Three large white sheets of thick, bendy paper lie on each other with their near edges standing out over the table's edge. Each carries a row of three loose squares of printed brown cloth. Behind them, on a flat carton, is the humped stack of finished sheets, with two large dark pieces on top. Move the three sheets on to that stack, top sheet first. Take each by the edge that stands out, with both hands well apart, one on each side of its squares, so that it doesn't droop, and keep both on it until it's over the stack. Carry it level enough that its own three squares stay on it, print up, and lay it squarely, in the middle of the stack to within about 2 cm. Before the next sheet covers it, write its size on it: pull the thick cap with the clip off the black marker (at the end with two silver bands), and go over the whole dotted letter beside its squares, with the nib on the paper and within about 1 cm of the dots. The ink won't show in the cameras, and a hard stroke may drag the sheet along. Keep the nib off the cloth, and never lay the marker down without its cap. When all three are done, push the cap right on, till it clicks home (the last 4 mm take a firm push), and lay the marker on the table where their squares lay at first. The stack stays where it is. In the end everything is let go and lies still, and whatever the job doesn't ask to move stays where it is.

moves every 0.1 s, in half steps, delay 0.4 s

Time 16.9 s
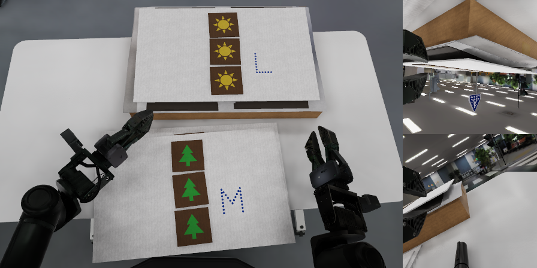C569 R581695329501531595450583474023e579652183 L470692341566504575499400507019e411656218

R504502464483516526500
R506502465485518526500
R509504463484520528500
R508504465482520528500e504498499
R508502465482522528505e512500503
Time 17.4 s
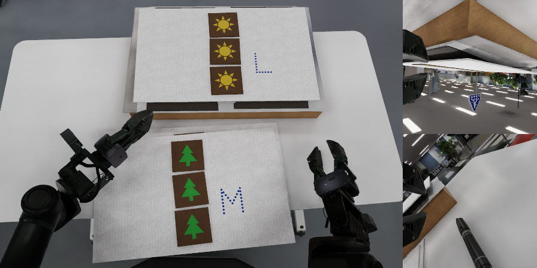C569 R584697319508547588426562473030e574651178 L470692341566504575499400507019e411656218

R508500469485518524505
R506502470487518527505
R508504467484520528500
R507502473485520526500
R508500481489516521500
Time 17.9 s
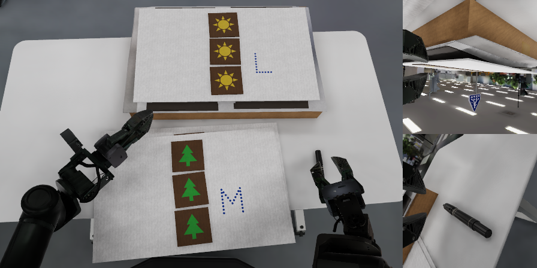C569 R586700309508563577409537480033e571652177 L470692341566504575499400506019e411656218

R506498487492512515500
R505498491495508507500
R500496496497506508500e482508512
R499502490495506511500e480510514
R501502490495508511500
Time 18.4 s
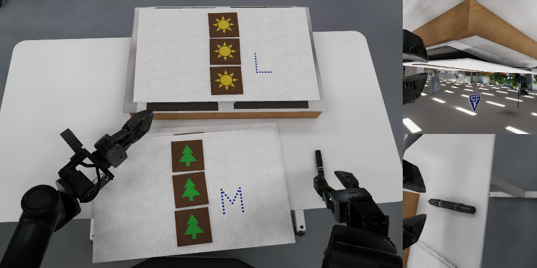C569 R588702300504575566401513491036e567654181 L470692341566504575499400506019e411656218

R505502491495508509500
R503502490495508509500
R501500494497506508500
hold
hold
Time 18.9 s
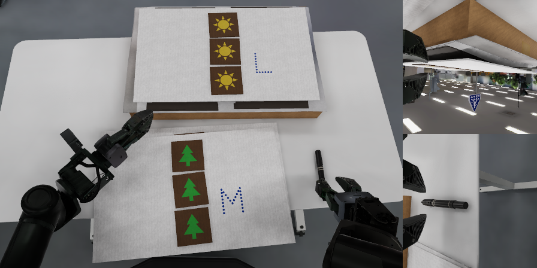C569 R588703297502579562400504497036e565656184 L470692341566504575499400506019e411656218

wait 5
R500516504501500494500
R499532508499500488500
R494530501497500494500
R494526499499498496494
R502526502501500492494
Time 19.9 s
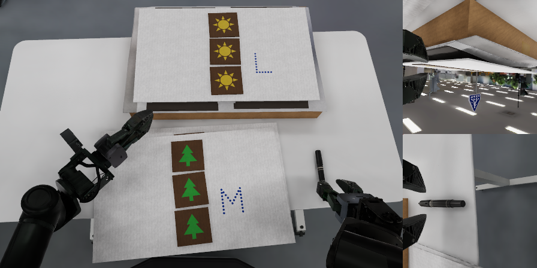C569 R589703297501580561400501500036e564657186 L470692341566504575499400506019e411656218

R498532500499500494495
R494526499499500496500
R498520500499500496500
R498514498
R500514498
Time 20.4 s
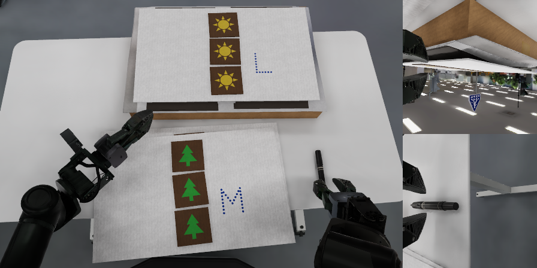C569 R589709298507579561400508501032e561657185 L470692341566504575499400506019e411656218

R500516498e509498495
R500518498e511498495
R502514496
R502508498498498498470
R502506498498500498470
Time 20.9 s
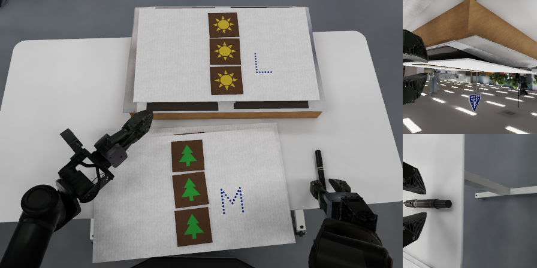C569 R588713298508579561400510501031e560657185 L470692341566504575499400506019e411656218

R500504498500500500479
R500504498500500500487
R500504496498500500486
R500504496498500500486
hold
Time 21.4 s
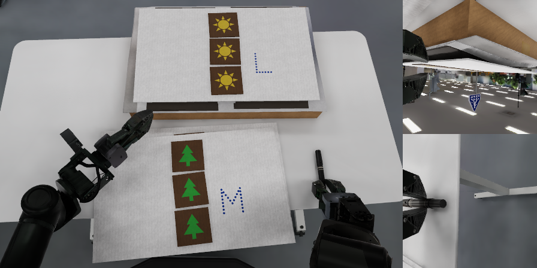C569 R588715298509579561401511500015e561657184 L470692341566504575499400506019e411656218

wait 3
R498490500501494492490 L504496499496498500500
R496478501502488486490 L511492495494496499500
R489458507503480478490 L519488492490494497500
R488444513505476472490 L526486489486494496500
R482442514506474470490 L528482489486494496500
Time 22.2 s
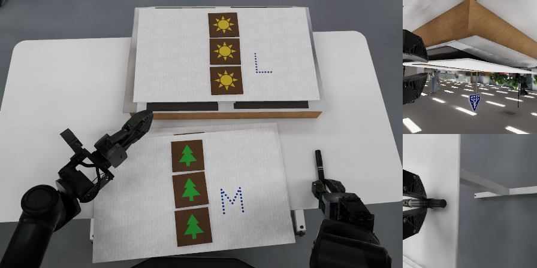C569 R588715298509579560401511500015e562656184 L470691341566505575500400507019e411656217

R480444514506474470490 L528482489486494496500
R476446517505472472490 L528482489485494494505
R474450517505472472490 L528482489485492494505
R474452519506474470490 L527482491486492496506
R470456518505474472490 L529482490487494494500e511502479
